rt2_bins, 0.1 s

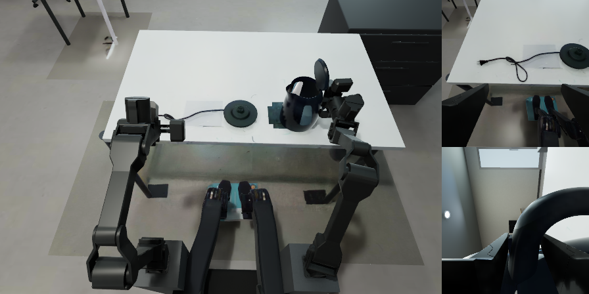R 613 -354 193, 100 6 0, 0 -1 -100, 32. L 356 249 265, 75 0 -66, 0 -100 0, 86. Camera -119 40 900, 53 2 -85, 2 -100 -1

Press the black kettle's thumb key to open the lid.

0 124 129 128 128 128 116 255 128 128 128 128 128 128 0
